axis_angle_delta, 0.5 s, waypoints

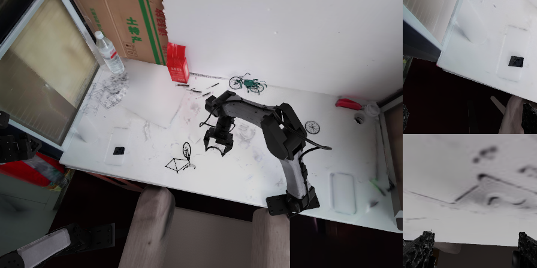R 251 -137 29, -51 31 -80, -46 -89 -5, 72. L 270 438 305, 45 -3 -89, -2 -100 2, 94. Camera -2 -37 854, 38 -6 -92, -16 -99 0

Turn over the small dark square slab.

right position: -1.8 -0.5 -0.2; rotation: -0.08 0.99 -0.09 7.3; gripper: 9.4
left position: 0.0 0.0 0.0
